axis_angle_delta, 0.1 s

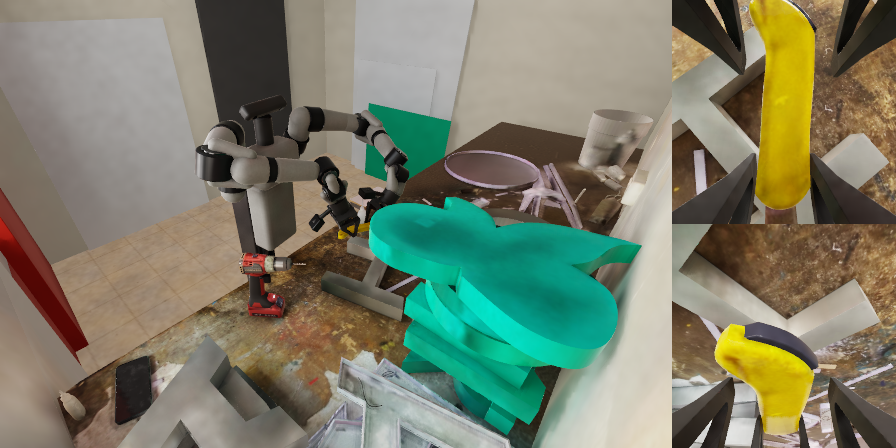R 337 -5 188, 19 31 -93, -83 55 1, 59. L 378 55 185, -31 -50 -81, -85 53 0, 33. Camera 793 -752 804, -47 68 -56, 83 56 0

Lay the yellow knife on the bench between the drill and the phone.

right position: 0.1 0.0 -0.1; rotation: 0.03 -0.99 0.16 0.3; gripper: 5.7
left position: 0.0 0.0 0.0; rotation: -0.08 -0.62 0.78 0.1; gripper: 0.0
